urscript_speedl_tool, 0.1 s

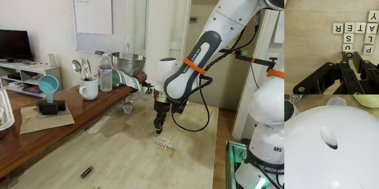R 105 477 716, -2 100 3, -39 2 -92, 17. Camera 518, 2 38 92, 100 -5 0

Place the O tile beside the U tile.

speedl(in_tool([-0.032, -0.003, 0.012, 0.00, 0.00, 0.00]), a=5)
rq_move(255)
